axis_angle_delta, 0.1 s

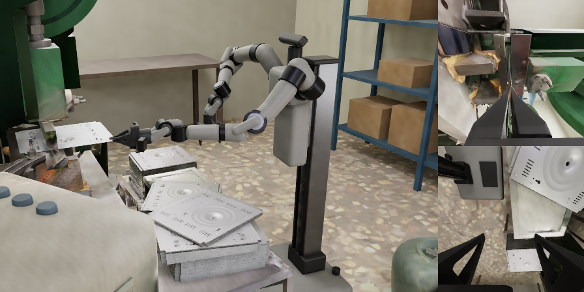R 293 -183 15, -1 1 -100, 100 0 -1, 89. L 760 92 176, 100 -3 3, -3 -1 100, 2. Camera 942 1624 695, -34 -88 -34, -93 36 0

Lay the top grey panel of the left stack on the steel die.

left position: 1.2 0.8 0.3; rotation: -0.83 0.12 0.54 1.4; gripper: 0.0
